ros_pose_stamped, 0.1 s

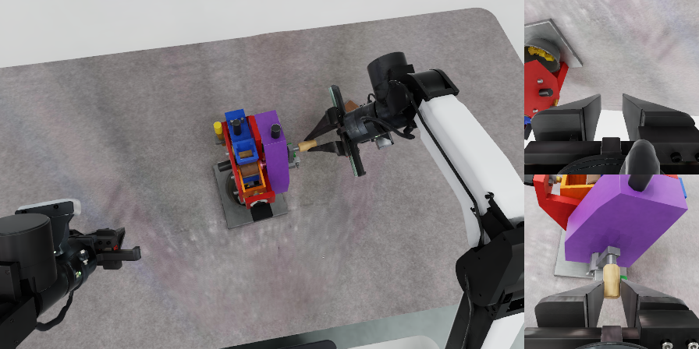R 450 -143 165, 12 72 -68, 96 10 27, 18. L 324 216 208, 56 -22 -80, 19 97 -14, 22. Camera 162 1 748, 38 -6 -92, -16 -99 0
right_pose: {position: {x: 0.4502, y: -0.1432, z: 0.1649}, orientation: {x: -0.573, y: -0.717, z: -0.345, w: 0.196}}
right_gripper: {position: 0.0176}
left_pose: {position: {x: 0.3237, y: 0.2157, z: 0.2081}, orientation: {x: 0.069, y: 0.946, z: -0.096, w: 0.301}}
left_gripper: {position: 0.0221}

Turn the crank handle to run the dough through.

right_pose: {position: {x: 0.4746, y: -0.1405, z: 0.1520}, orientation: {x: -0.577, y: -0.713, z: -0.343, w: 0.202}}
right_gripper: {position: 0.0001}
left_pose: {position: {x: 0.3236, y: 0.2158, z: 0.2081}, orientation: {x: 0.069, y: 0.946, z: -0.095, w: 0.301}}
left_gripper: {position: 0.0231}
